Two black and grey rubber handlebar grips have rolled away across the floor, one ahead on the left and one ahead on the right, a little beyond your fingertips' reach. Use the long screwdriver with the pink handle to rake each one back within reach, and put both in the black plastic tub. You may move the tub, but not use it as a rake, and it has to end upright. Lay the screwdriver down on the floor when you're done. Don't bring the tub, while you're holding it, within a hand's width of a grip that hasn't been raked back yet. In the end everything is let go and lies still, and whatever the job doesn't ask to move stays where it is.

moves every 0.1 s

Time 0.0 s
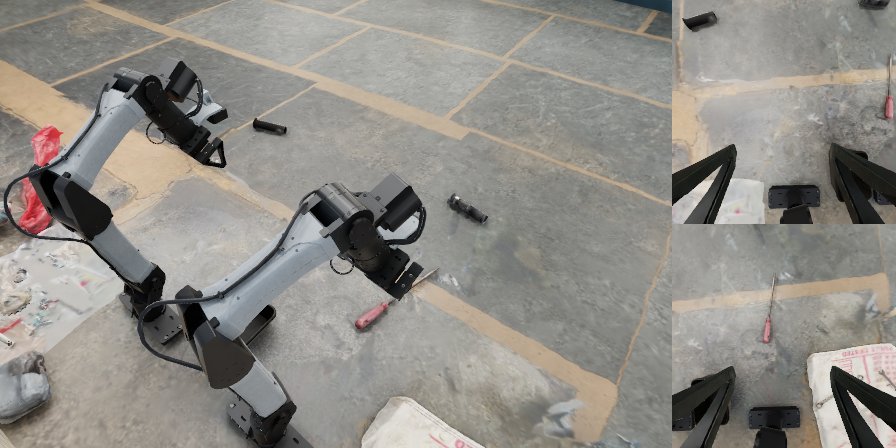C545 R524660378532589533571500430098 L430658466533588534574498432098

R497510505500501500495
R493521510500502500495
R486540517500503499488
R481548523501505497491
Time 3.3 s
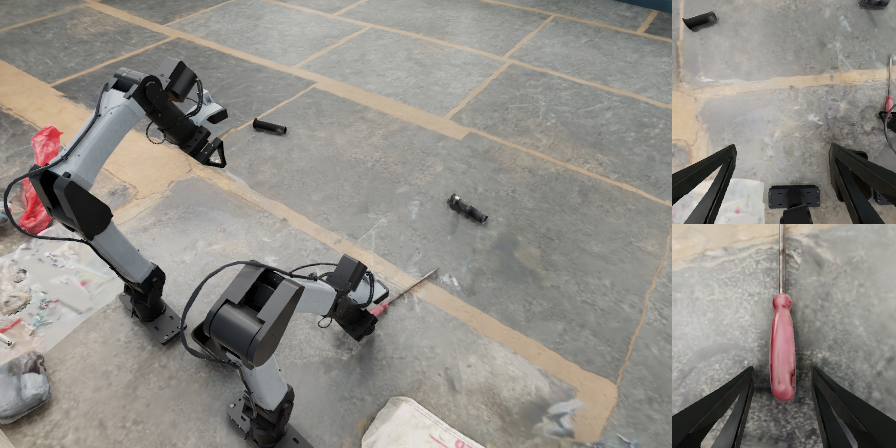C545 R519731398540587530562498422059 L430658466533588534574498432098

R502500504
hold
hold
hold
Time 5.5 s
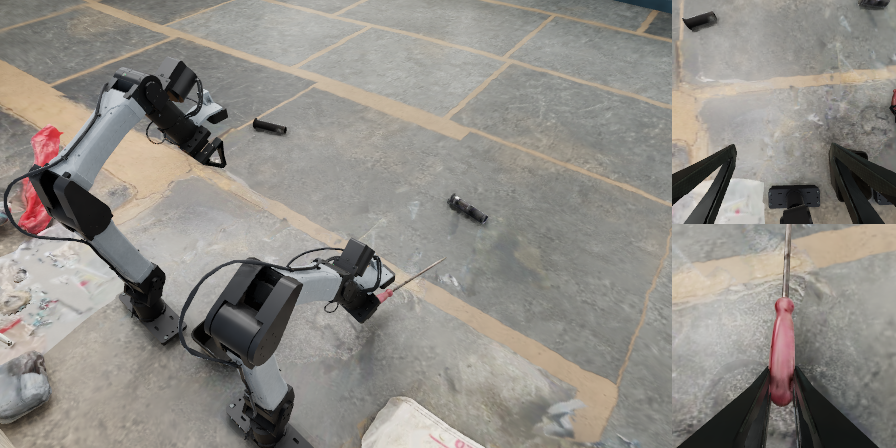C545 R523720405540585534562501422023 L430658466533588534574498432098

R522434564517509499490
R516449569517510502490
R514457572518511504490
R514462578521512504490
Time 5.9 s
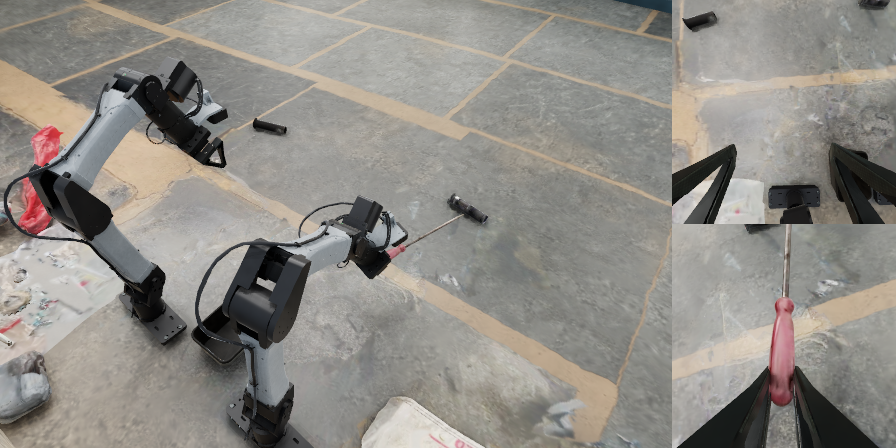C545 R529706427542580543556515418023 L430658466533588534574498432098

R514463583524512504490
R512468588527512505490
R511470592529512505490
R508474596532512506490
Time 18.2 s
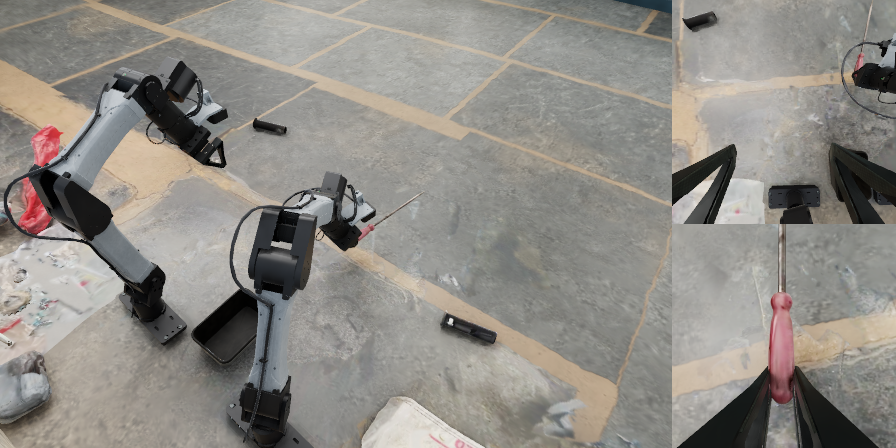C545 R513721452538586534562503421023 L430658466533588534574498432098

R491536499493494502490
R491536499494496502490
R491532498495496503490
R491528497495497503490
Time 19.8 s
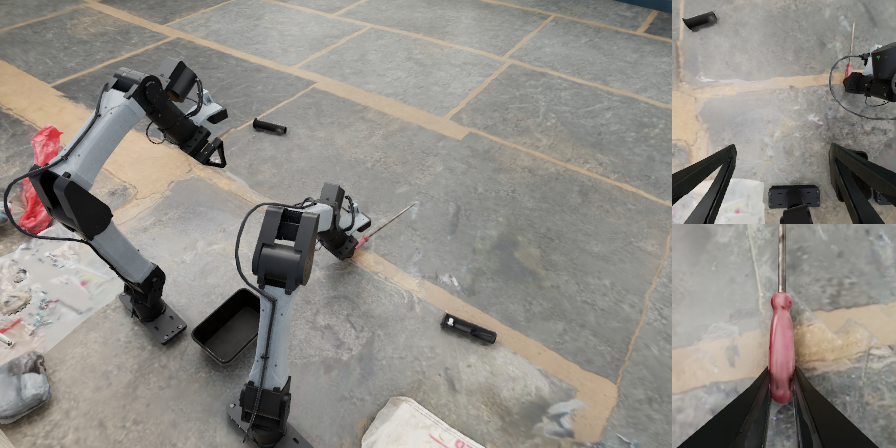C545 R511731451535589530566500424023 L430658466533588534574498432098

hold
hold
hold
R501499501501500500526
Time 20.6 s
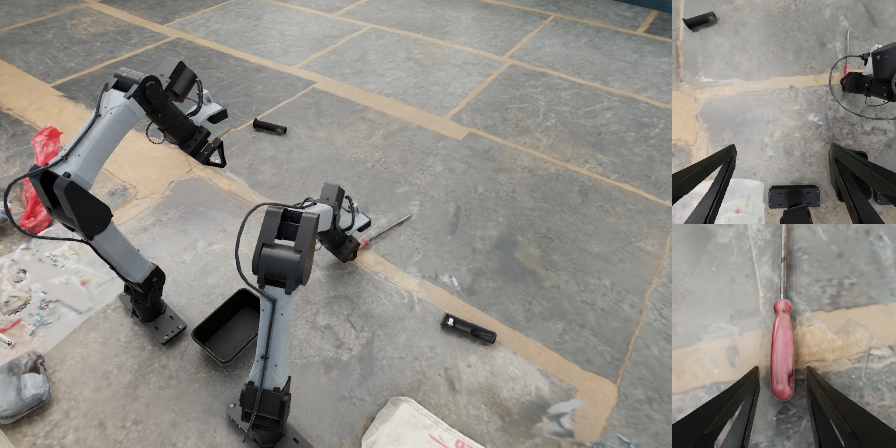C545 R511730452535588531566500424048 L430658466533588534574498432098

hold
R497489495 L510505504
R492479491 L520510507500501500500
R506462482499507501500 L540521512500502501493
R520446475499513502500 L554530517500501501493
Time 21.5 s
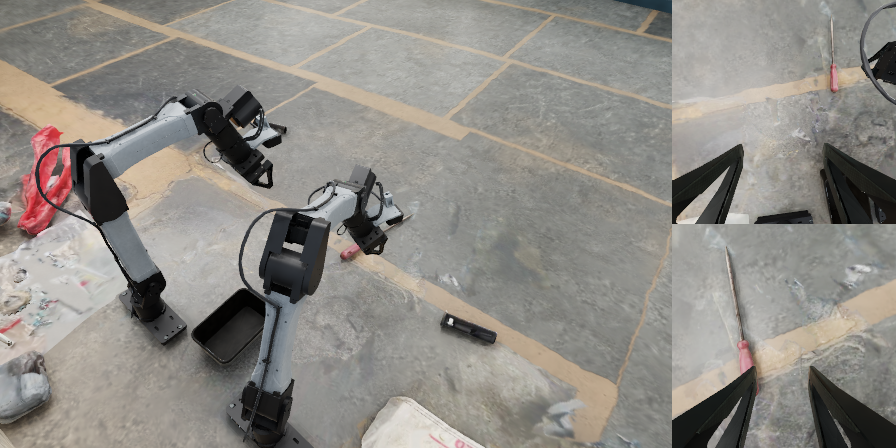C545 R530712441539590521542503409054 L461675465534590527565499424082

R562479440495534506500 L569537496506497496490
R559484440495533506500 L568539493505496496493
R556493436495533507500 L565541487505496495489
R553503432494534508500 L563541483505496495492
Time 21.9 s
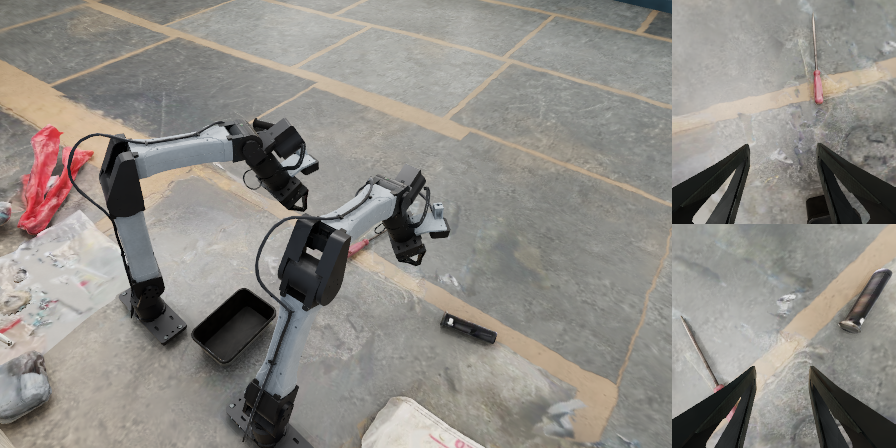C545 R552704425541591508509505401055 L482689458535589528562500422068

R548509428494533508500 L559544479505497494489
R546509428494533507500 L557545478505497494492
R538512435495528506500 L548545482505496494500
R532514442496525505500 L542542487505496494500
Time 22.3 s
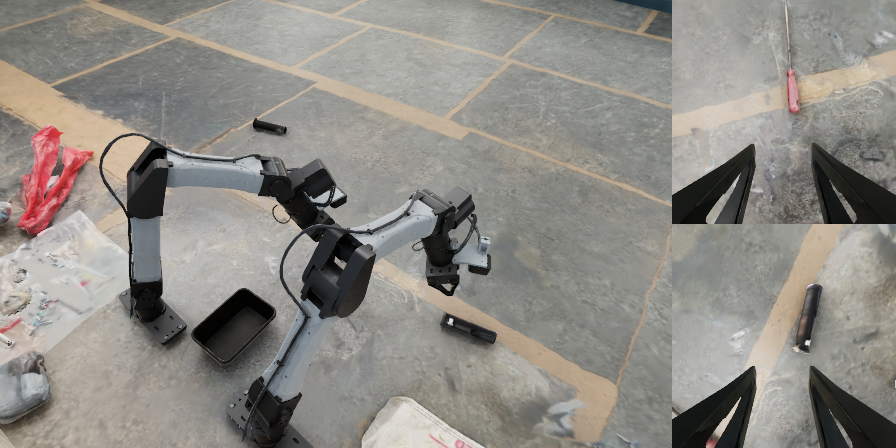C545 R569706404536593494476503403055 L498705447538588528560500420059

R519518458496518504500 L530533498504495494500
R512519471497512504500 L523525505504496495500
R504514485497507502500 L514513510503496496500
R500509492498504502500 L508507508503496497500
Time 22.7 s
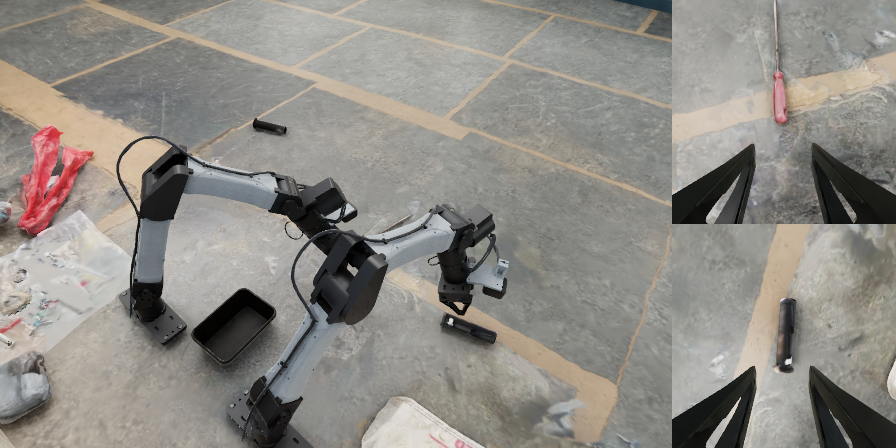C545 R574710396533594489465501406055 L504712445541586530561499421059

R499507494498503502500 L504504507502497499500
R498507493497503502500 L501505506502497500500
R497507494497503502500 L500506505502497501500
R498507494497503502500 L500506505502497501500
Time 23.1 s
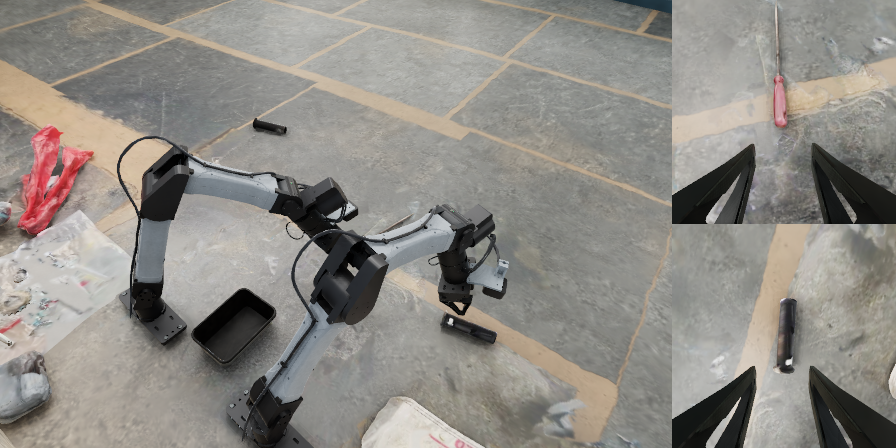C545 R574710396533594489465501406055 L505712446541585531562499422059

R498506494497502502500 L499505504
R498504495498501501500 L499503502
R498501497 L500501501
R499499498
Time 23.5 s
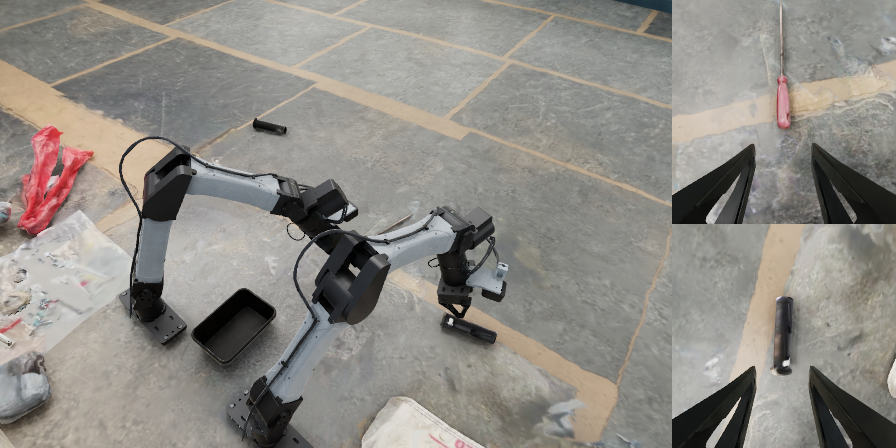C545 R573712395531594487464499407055 L505713447540585533563500423059

R499500498
R499500499
R499499499
R500498500
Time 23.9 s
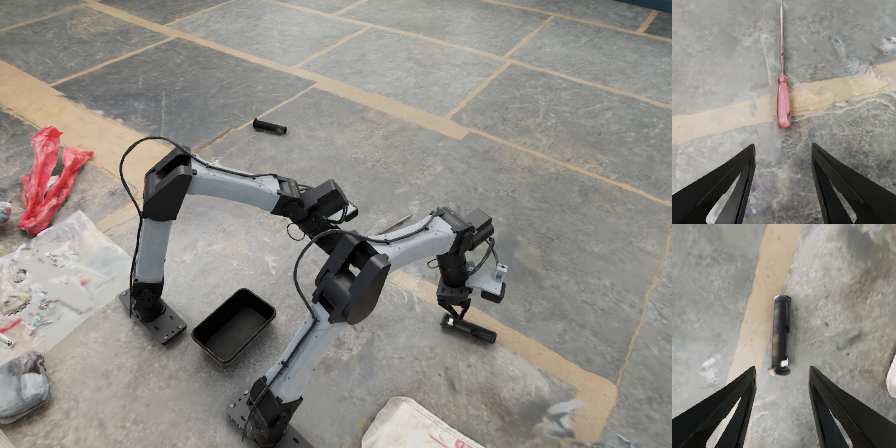C545 R573712394531594486463498407055 L505713447540585533563500423059

R500497500
R500496501
R501496501
R501495501
R501496501
R501496501
R500496501
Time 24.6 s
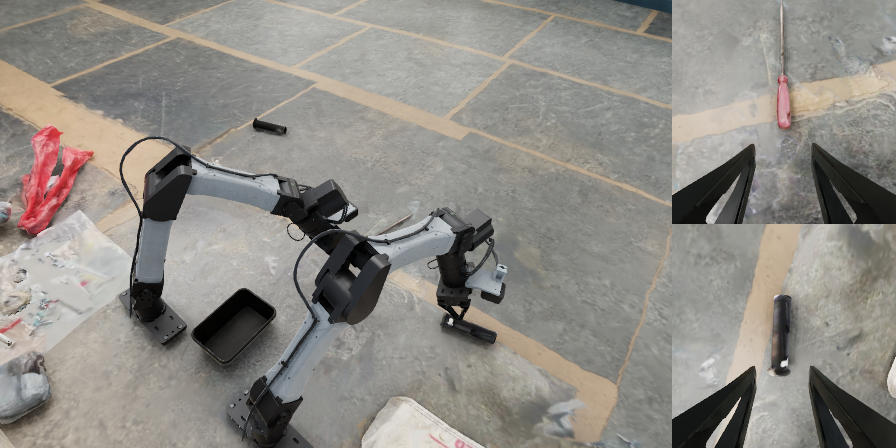C545 R573713394531594486463498407055 L505713447540585533563500423059

R500496500
R500496500
R500497500
hold
hold
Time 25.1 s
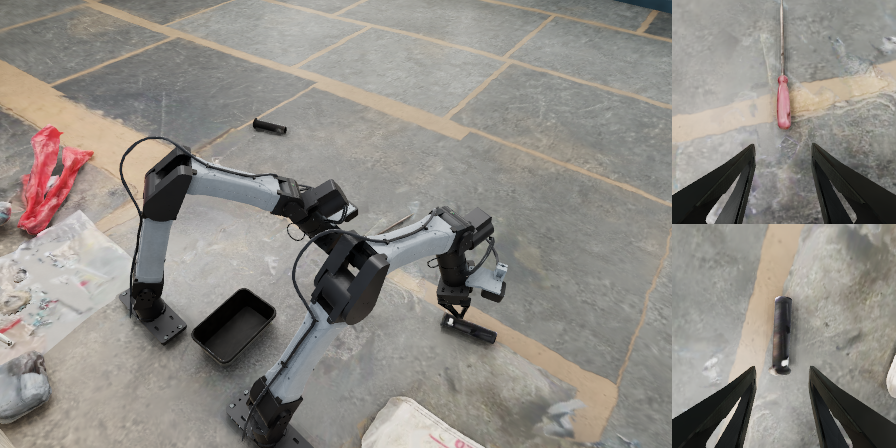C545 R573711395532594486463499407055 L505713447540585533563500423059

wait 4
R505511499500501501500 L505510504
R509522498500502501500 L509519507
R513535498500504501500 L515529511500499499500
R516547496500504501500 L519531515
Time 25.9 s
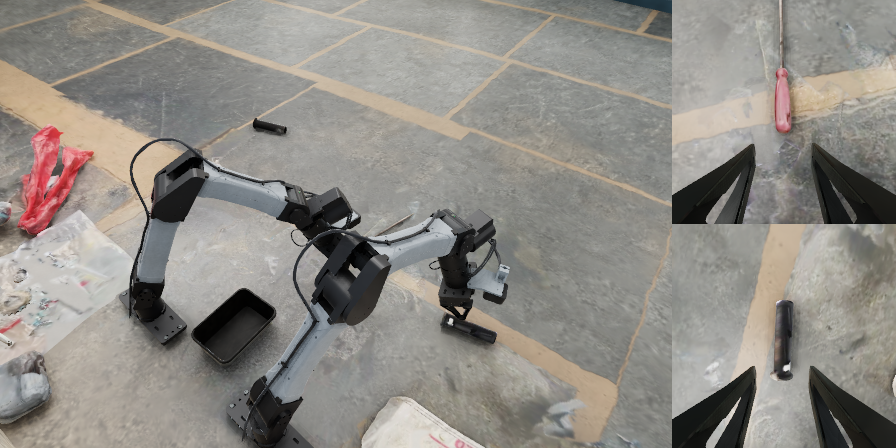C545 R575713394533593487462501407055 L506722448537587533564502423059

R517554496499505502500 L521527517500498497500
R517556497499505503500 L523521518501498496500
R514547499499504502500 L522511515501499494500
R512538499500503501500 L519505513501499494500
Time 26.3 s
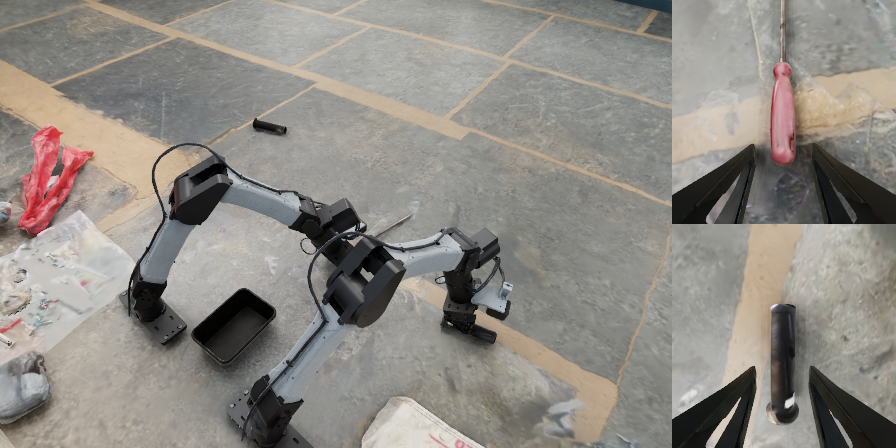C545 R579725393532594486459500409055 L510731451536587533565502424059

R508526500 L513499509501500495500
R504521499 L510497507501500496500
R501520498499502503500 L506497505
R499521497498502504500 L505497505
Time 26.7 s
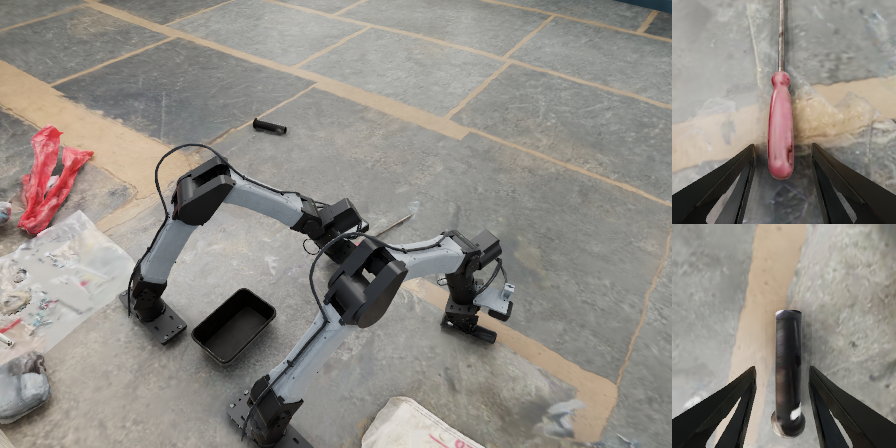C545 R581726394534593487459502409055 L512732452538586534565501424059

R499521497498502504500 L504497504
R499521497498502504500 L504497504
R499517498498501503500 L504497504
R501507499 L503497503
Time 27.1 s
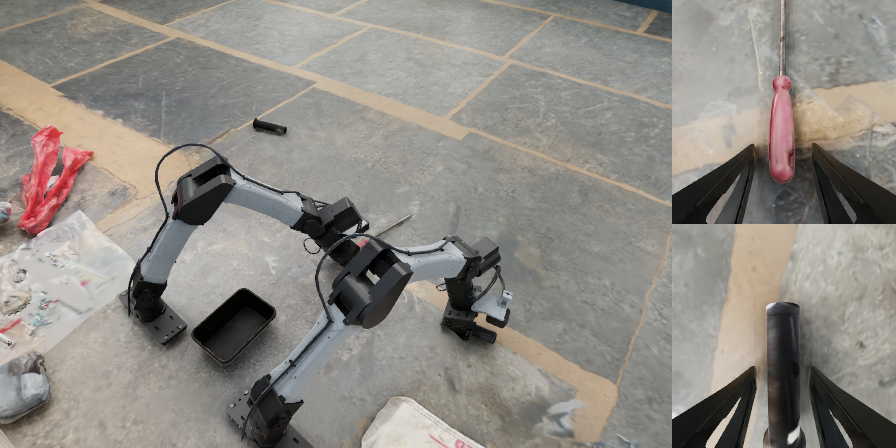C545 R580732393530594484458498409055 L513731453539585534566500424059

R502499501 L502498502
R502496501 L501499500
R502496501
R501497501
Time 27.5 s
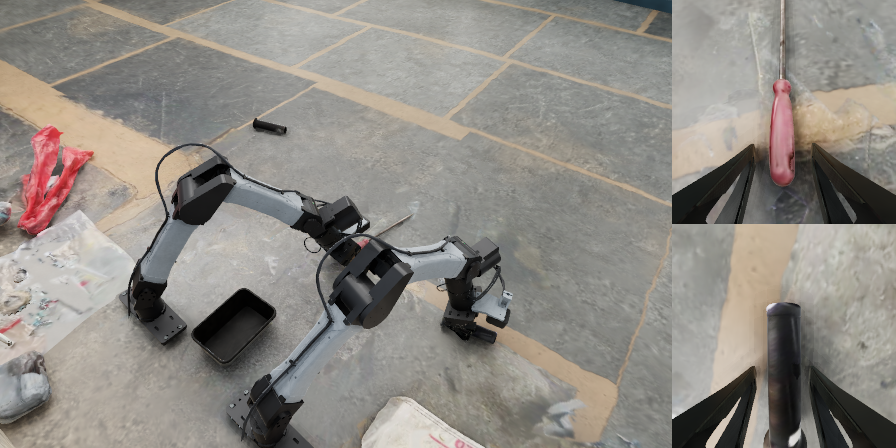C545 R580732393530594484457499410055 L513731454540585534565500424059

R501497501
hold
hold
hold
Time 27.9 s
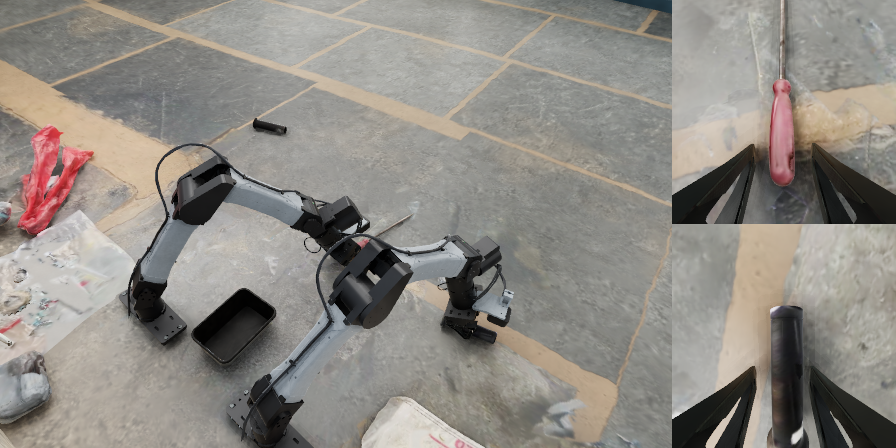C545 R581731393531594485457499410055 L513731454540585534565500424059

hold
R499500500500500500460 L500499500500500500460
R499500500500500500460 L500499500500500500460
R500500500500500500464 L500499500500500500460
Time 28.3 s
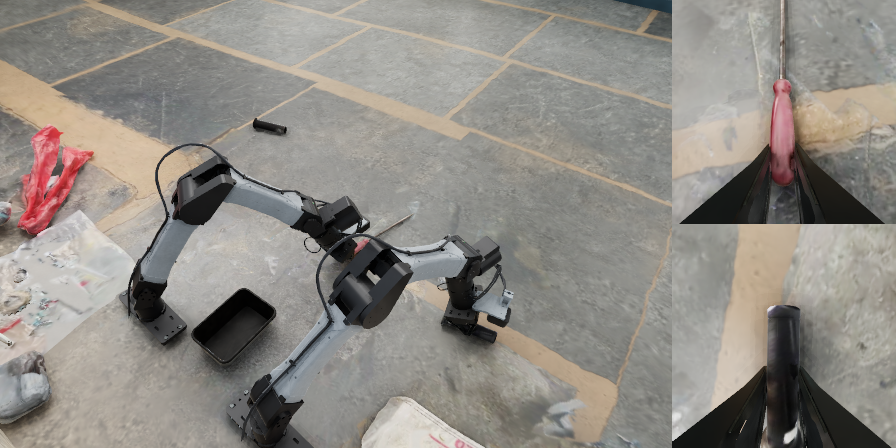C545 R581731393531594485457499410031 L513731454540585534565500424024

R499500500500500500469 L500499499499500500476
R499500500500500500470 L500499500500500500477
R499500500500500500470 L500499500500500500477
R496489503 L503488502
R494478506500498500490 L506477505499499499490
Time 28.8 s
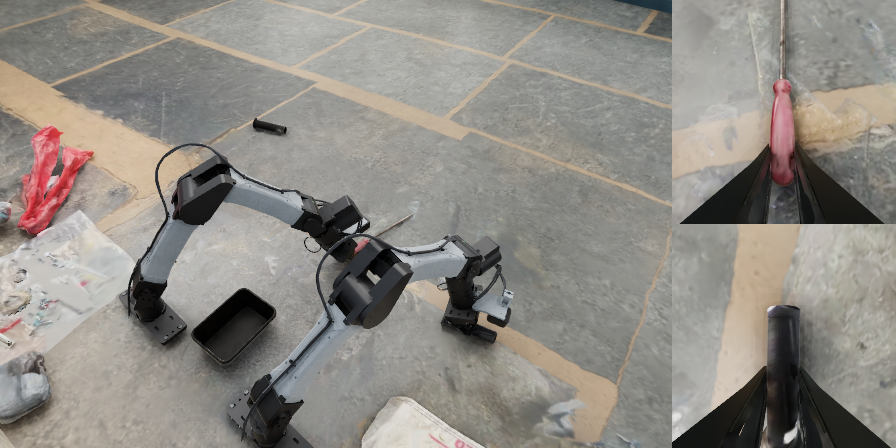C545 R581731393530594484457499410031 L514730454539585534565500424023

R481461519500495500490 L512459518499493495490
R470447530501492499490 L515447530500488492490
R452439543502488498490 L514447550499479487490
R442434549502485498490 L510456563498472484490
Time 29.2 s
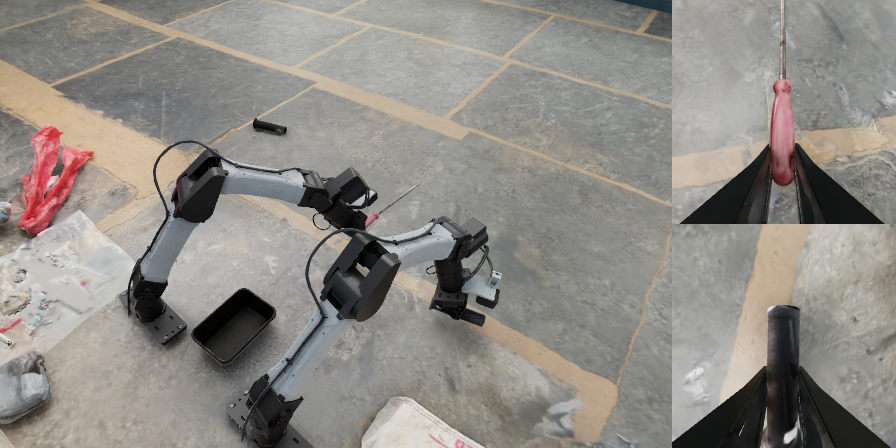C545 R571721402530594486465497406031 L521712464546580538572491432023

R435438545502485497490 L504474573497468482490
R431448538502485499490 L499486578496465481490
R428458530501485499490 L496492581497465478490
R424465524499485500490 L498489584499465474490
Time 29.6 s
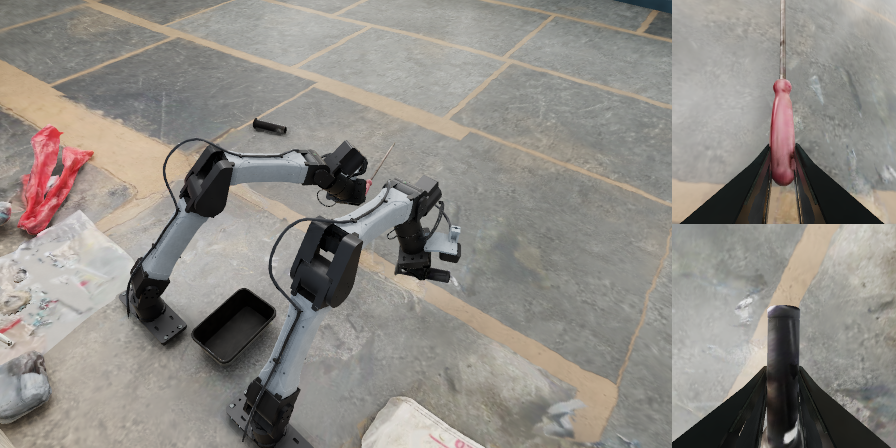C545 R550706417533594494483500401031 L520709489545574549588474459023

R421470519499485500490 L496486586501465471490
R419472516499484500490 L495484588503466469490
R418474508500484500490 L490486587504467468490
R418475503500483499490 L486488586505468467490
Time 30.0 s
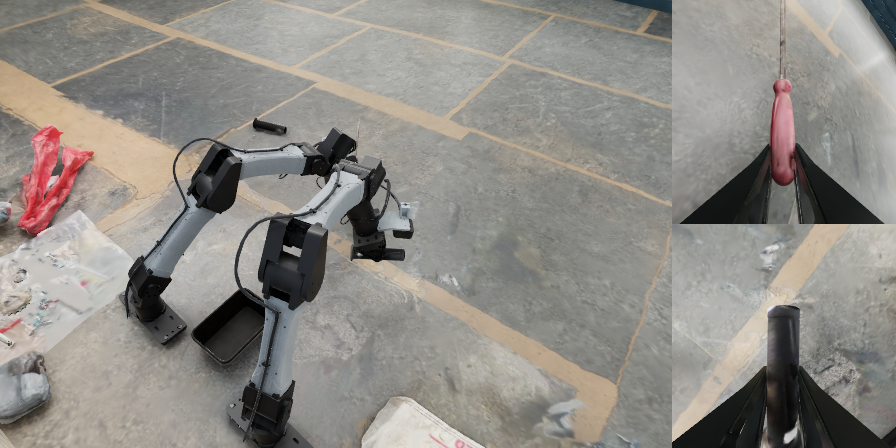C545 R523700424533594500503499400031 L516709515543564563587452489023

R418478496500483499490 L480491585506469467490
R419481492500482499490 L476492583507470467490
R420486484500482499490 L472495578508473469490
R421489478501481499490 L469495574509475470490
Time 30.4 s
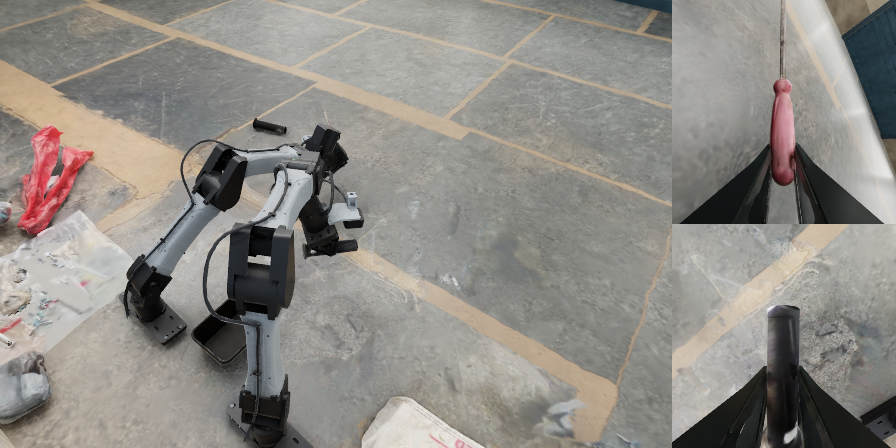C545 R496695423532595507526498403030 L506714540538553576572431512023

R423492471501480499490 L471497564509479474490
R425494467501479499490 L474498555509483477490
R431499460501479499490 L483501540505488481490
R435504454501478499490 L490504529501492484490
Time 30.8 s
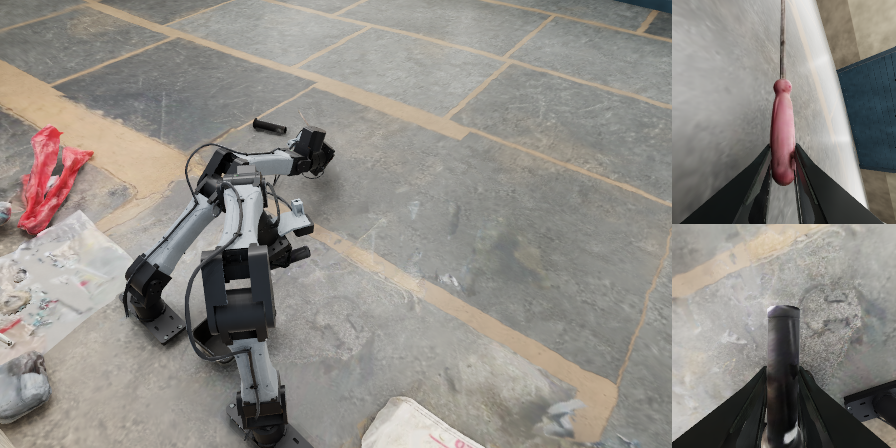C545 R470695412529595514550498413030 L496721555533546583557420522023

R442511447502478499490 L497508520497496486490
R447515446503477499490 L500512515493498486490
R459520451503480499490 L500516510490500489490
R469523457503482500490 L499519508489500491490
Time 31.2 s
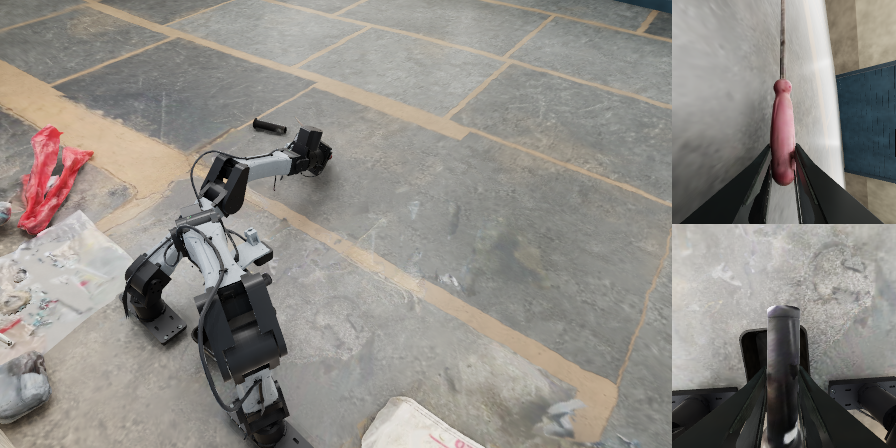C545 R452701394525595521572496431030 L495725560536547580547416528023

R483523472503489500490 L499514504492500494490
R491521483504493500490 L499508501495500496490
R496512495504497501490 L501503499498500497490
R498505499504499501490 L502498500
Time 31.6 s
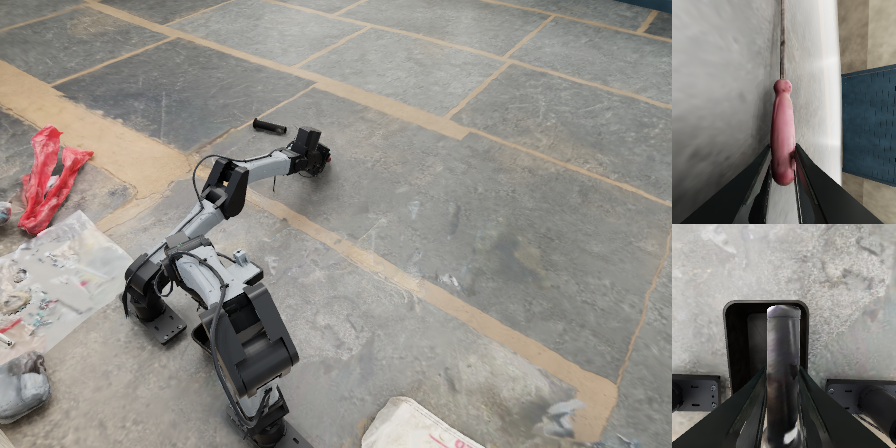C545 R449707387523595523577496437030 L494729561537551578545417533023

R498500502504500501490 L501499500
R499499500503499500490
hold
hold
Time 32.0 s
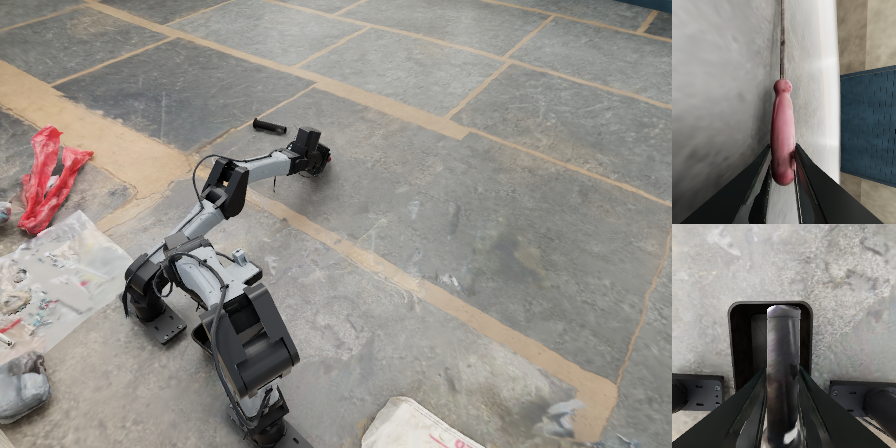C545 R448707388523594525577498437030 L495729561537550578543416533023

R501500499
hold
hold
hold
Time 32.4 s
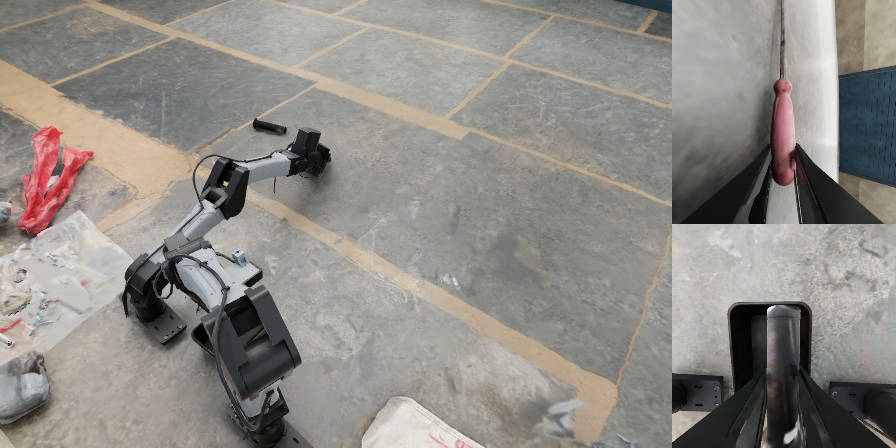C545 R448707388523594526578498437030 L495729561538549579543415532023

hold
hold
L500498499
hold
L500498499
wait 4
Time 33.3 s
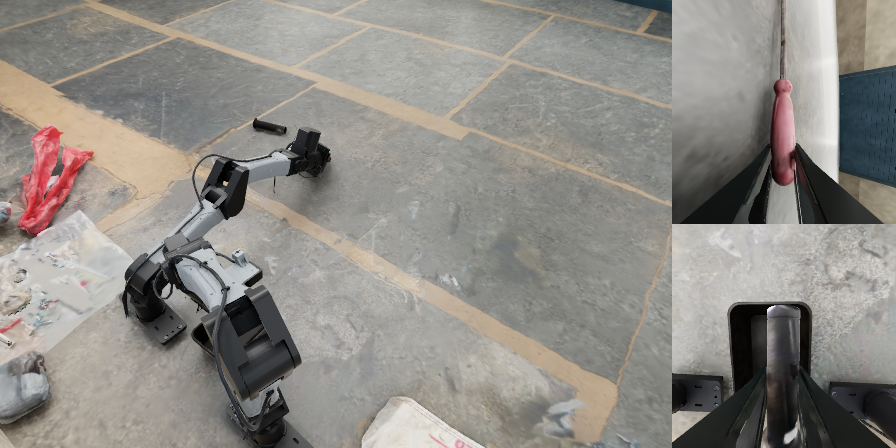C545 R448707388523594526578498437030 L495729561538549578543416532023

hold
hold
hold
hold
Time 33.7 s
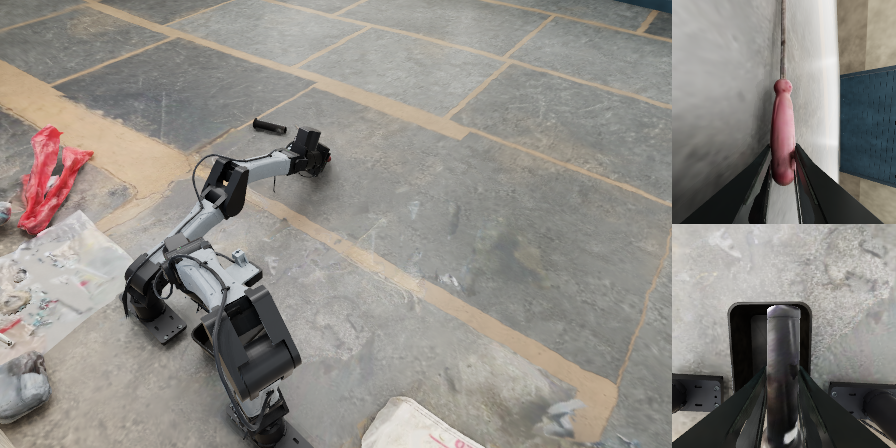C545 R448707388523594526578498437030 L495728561538550578543416533023

hold
R499512499 L490500504
R498524499 L480500507501499500490
R497536500 L470500511502499501490
R495541503 L462502515504499501490
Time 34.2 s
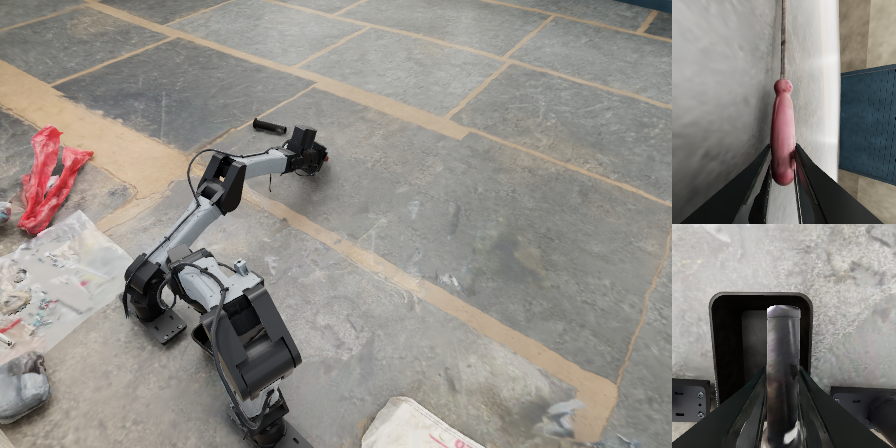C545 R449715386524594524578496438030 L491728561539551577543416533023

R493541506 L457503514505498502490
R491540508503501502490 L456501510505498501490
R491530509504502503490 L460498500505498501490
R491523509504502503490 L465495491505499500490
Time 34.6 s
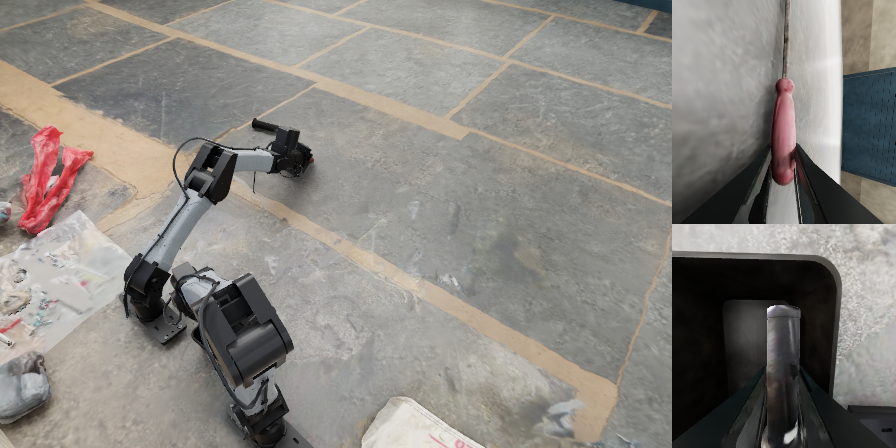C545 R448727385524594524578496438030 L479730561538552576544417534023

R493512508503502502490 L467494499506499500490
R495507507 L468493512506498500490
R497503504 L469493531506498500490
R499503502 L468493541506498500490
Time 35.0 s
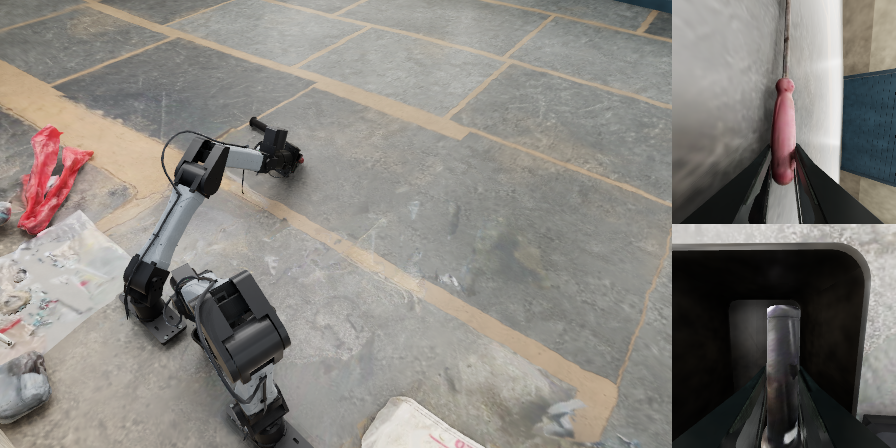C545 R447728387522594526578499438030 L470729562539552576543417535023

R500503501 L469494541507491501490
R501503501 L472502534506485502490
R501502501500501499514 L479512515503479504490
R500501501500500500511 L483515504502475505490
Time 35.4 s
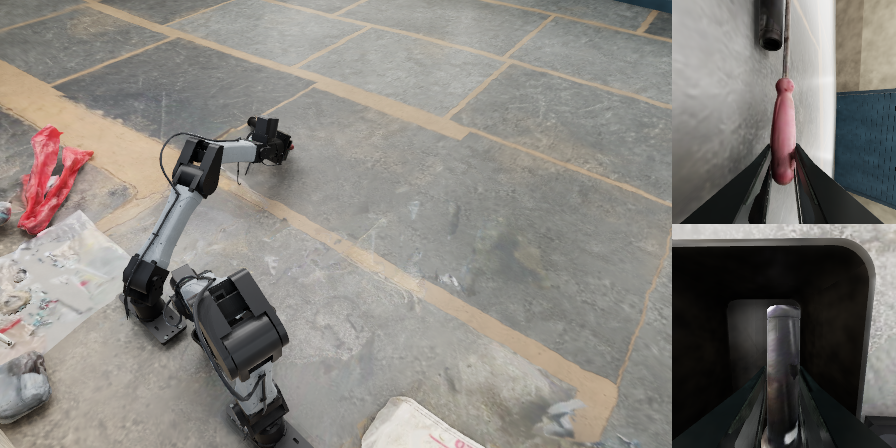C545 R447729387523594526578499437036 L462724571530549582536415538023

R500500501500500500509 L479517497500471507490
L474518493498468509490
R500489500 L467519484494466510490
R500477500 L460521476491465510490
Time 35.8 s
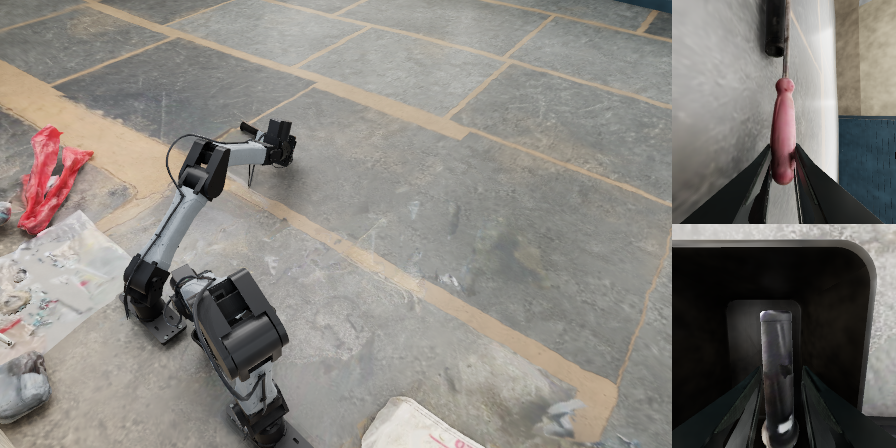C545 R447729387523594526578498437041 L461724568507550586531417546023

R500455500 L453521464490471509490
R499437501 L451518454490479508490
R508427505499501501500 L455506451494487509490
R518427506496501500500 L463492455498492506490
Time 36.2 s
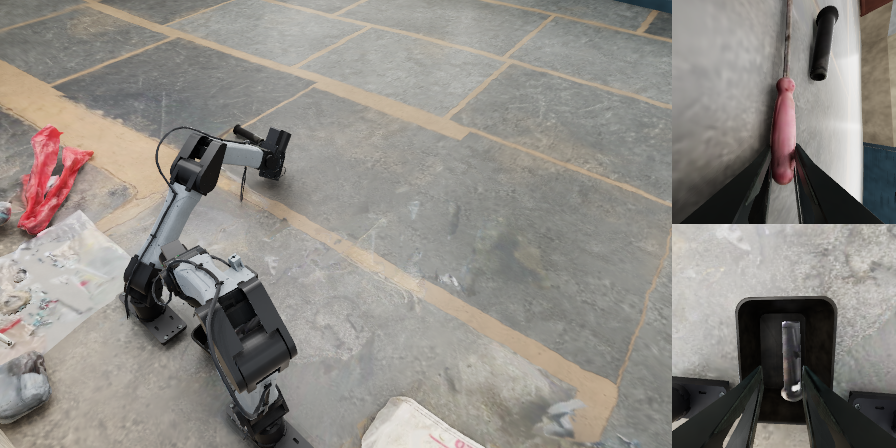C545 R445710392521593530577503436041 L447731552488562577527427563024

R539436509493502500500 L467493457500495506490
R552444510491501501500 L471492459502497505490
R561452507491498503500 L472492460504498504490
R561456504493495504500 L473492461506498503490
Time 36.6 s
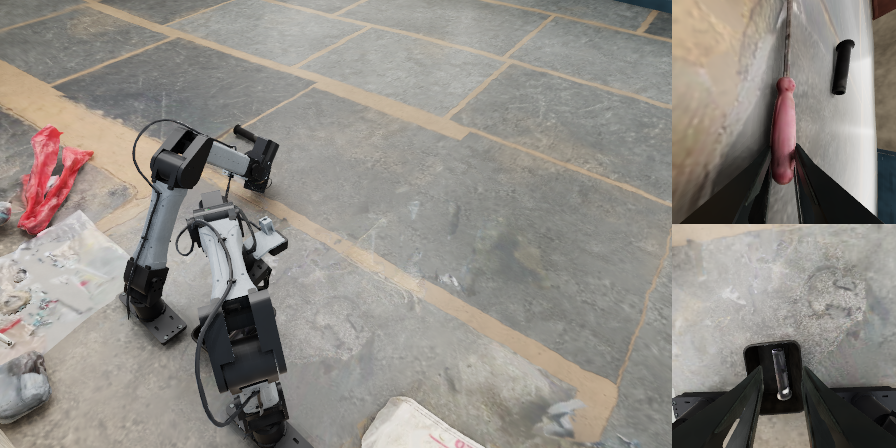C545 R464691399523594525569502428041 L437731535484566573527432568024

R561460499496493505500 L477491465507499502490
R560461497498491505500 L480491470507500502490
R560462492501490503500 L484491477507500502490
R559463489503489502500 L487491482507500502490
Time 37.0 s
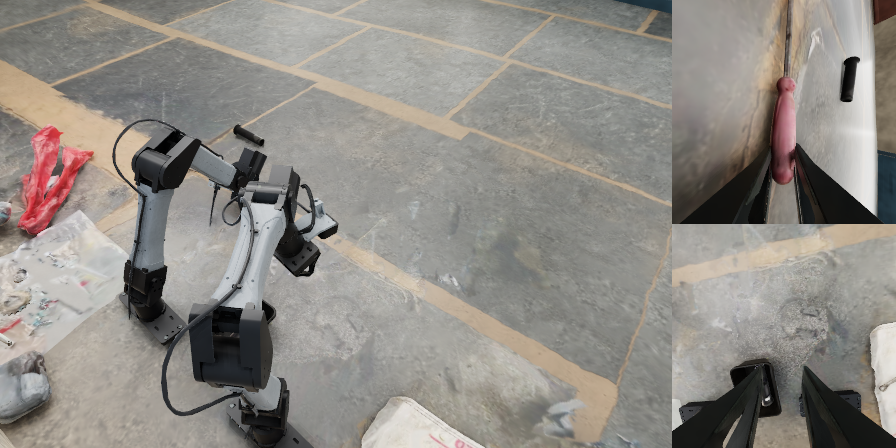C545 R488679398523595523566502425041 L430731523483567573526432568024

R557465483504489500500 L497482499508501505490
R556465479505489499500 L505474514509501508490
R553466474506489496500 L508469520502509516490
R551467471506489494500 L509466520495516524490
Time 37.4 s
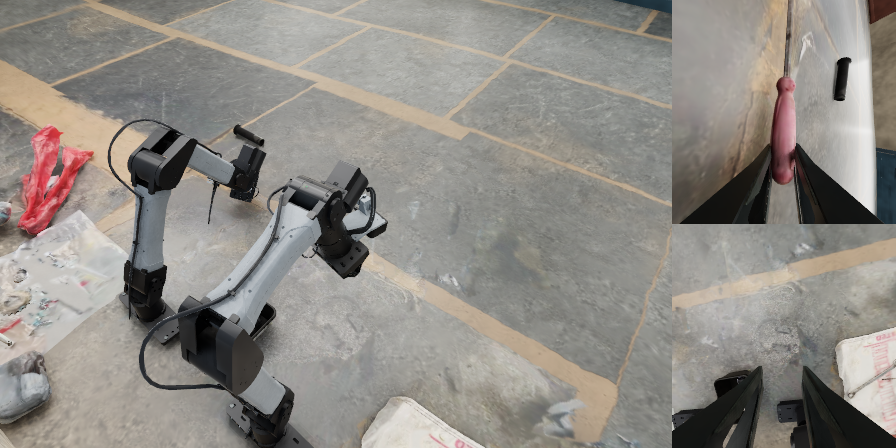C545 R511669389527593525564502423041 L431726525484565574530432567024

R541470471505489493500 L505475512485524531490
R534471474505489493500 L502487503478529535490
R522477483504488494500 L500499494473533536490
R515482489504489495500 L496509490470535537490
